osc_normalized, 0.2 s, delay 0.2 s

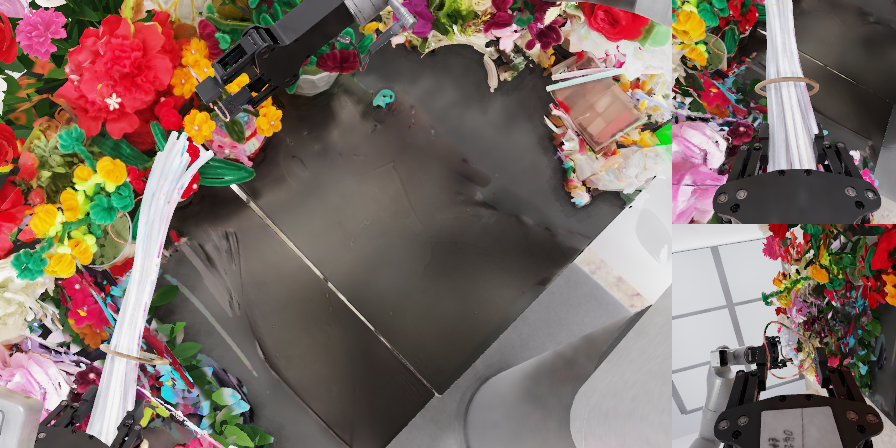R 455 57 254, 17 95 -25, -13 -23 -96, 42. L 326 326 206, 27 -74 -62, -88 -46 16, 36. Camera 162 208 962, 18 -18 -97, -71 -71 0

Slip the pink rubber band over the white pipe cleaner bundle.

[-0.043, 0.084, -0.038, 0.003, 0.004, 0.001, -0.05, 0.000, 0.000, 0.000, 0.000, 0.000, 0.000, 1.00]
